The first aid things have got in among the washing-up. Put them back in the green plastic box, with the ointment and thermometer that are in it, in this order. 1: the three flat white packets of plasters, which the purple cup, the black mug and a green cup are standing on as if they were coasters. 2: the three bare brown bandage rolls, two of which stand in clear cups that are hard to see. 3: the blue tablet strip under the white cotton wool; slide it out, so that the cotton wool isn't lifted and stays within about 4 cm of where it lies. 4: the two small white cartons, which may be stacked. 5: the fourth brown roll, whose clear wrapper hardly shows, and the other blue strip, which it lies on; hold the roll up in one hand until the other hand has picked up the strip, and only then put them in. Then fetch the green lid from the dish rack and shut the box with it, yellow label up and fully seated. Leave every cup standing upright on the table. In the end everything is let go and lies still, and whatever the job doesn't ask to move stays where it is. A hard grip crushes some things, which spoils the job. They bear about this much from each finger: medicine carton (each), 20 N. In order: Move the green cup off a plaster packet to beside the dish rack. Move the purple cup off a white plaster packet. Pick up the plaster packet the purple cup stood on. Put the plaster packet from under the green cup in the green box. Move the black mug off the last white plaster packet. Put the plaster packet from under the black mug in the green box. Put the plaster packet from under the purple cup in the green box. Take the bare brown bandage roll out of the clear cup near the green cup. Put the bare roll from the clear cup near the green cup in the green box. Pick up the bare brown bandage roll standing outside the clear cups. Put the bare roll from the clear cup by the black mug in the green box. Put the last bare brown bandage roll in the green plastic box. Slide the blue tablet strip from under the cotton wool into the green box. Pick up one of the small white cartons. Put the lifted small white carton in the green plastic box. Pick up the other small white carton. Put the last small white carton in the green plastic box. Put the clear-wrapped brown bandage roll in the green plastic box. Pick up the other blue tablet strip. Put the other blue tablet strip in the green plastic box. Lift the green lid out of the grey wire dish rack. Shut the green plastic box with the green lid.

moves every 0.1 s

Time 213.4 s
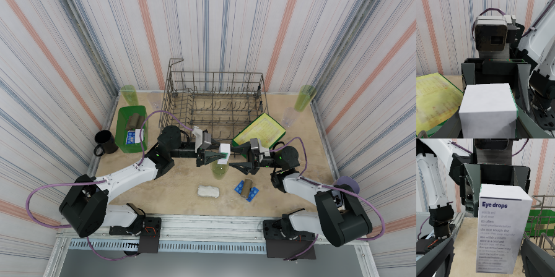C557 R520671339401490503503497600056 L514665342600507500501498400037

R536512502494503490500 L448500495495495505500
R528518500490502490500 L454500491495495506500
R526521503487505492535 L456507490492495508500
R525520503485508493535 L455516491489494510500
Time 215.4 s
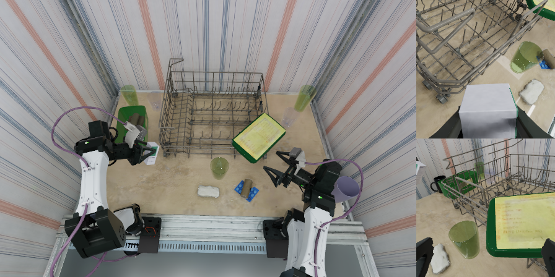C557 R558680340425515565567515573090 L447680353570559540564474427037

R517521494484507493500 L473505498490490507500
R516524492481506491500 L471506500488488508500
R514519493484505493500 L477502500490490506500
R513519490484505492500 L475504504490489506500
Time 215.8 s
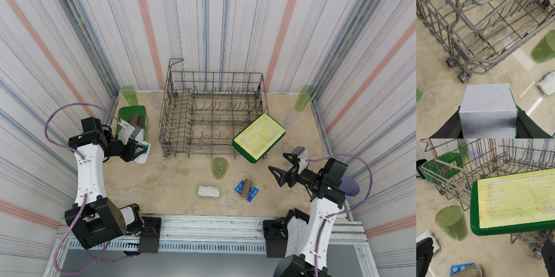C557 R564683340433530568574515566090 L438683356559570542573476436037

R513520489483505491500 L473505506488487506500
R512515491485505493500 L476504505490488505500
R515516491484506492500 L473505510489486506500
R517519490482507491500 L471505515489484508500
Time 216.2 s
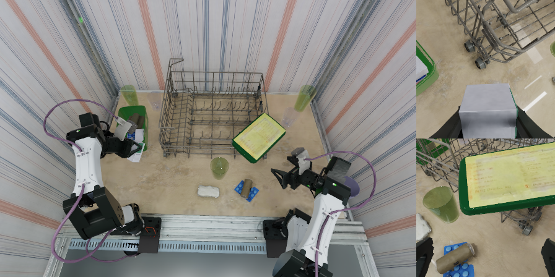C557 R568687338442546567579511560090 L430687360548579539582477447037

R515515492484506493500 L476502513491486506500
R517516491484507492500 L476503519491485508500
R520518490482508491500 L476504523490484509500
R516515491485507494500 L482501520493487507500
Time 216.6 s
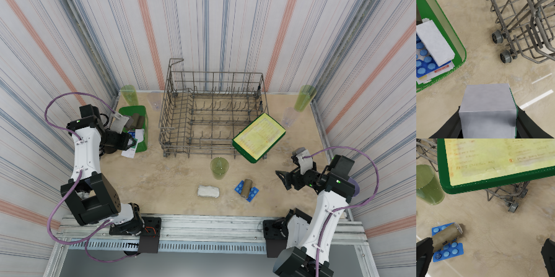C557 R574690337454560565584506554090 L422691367534587535590480461037

R518516491484508492500 L482503524492485508500
R521518490483509491500 L482504526491484510500
R517514491485508494500 L485500523493487508500
R519516490484508493500 L483503526493485509500
